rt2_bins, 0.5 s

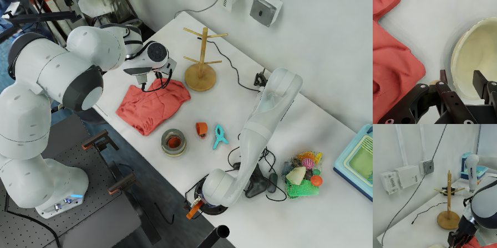R 585 273 77, 13 46 -88, 22 85 48, 40. Camera 296 -400 1093, 22 30 -93, 81 -58 0

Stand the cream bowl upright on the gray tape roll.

0 130 137 115 128 128 128 137
